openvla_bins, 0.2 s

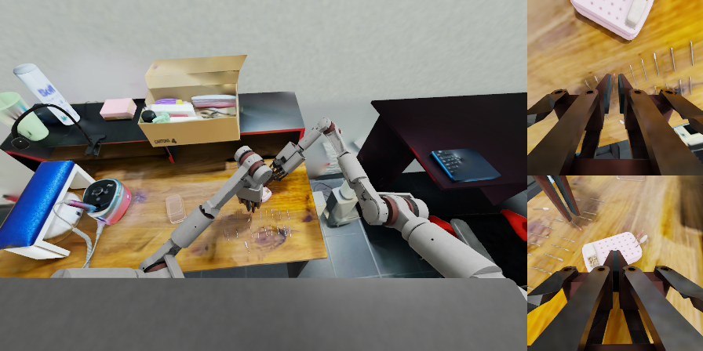R 5 32 861, -64 66 40, -44 -74 51, 0. L -45 120 790, 1 54 84, 96 24 -17, 10. Base. Head 0 55. Camera 765, 1 -58 -82

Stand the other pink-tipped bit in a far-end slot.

128 128 128 128 128 128 0 126 128 131 128 128 129 37 128 128 128 128 128
